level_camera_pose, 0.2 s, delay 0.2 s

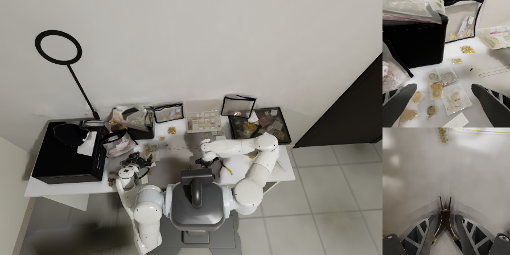R 75 1310 473, -1 100 0, 98 1 18, 28. L -314 1196 509, 17 58 80, 98 -1 -20, 82. Camera 1326, -2 86 51, 100 2 0
R519828368499600500598501518028 L422799377517558580598499480082

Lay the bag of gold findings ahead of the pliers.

R519817376498600504599501517065
